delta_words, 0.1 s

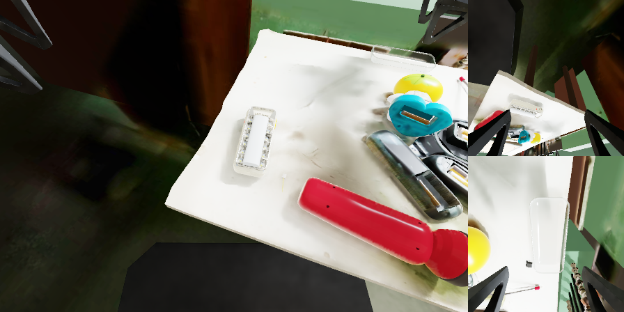R 405 238 454, 0 100 -1, 32 1 95, 81. L -234 150 219, 30 95 9, -29 0 96, 84. Base. Camera 326, 0 86 51, 100 0 0

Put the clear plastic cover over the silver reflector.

R right 1 down 22 away 2 tipaway 0 open 2 L right 0 tipaway 0 open 1 B500500500
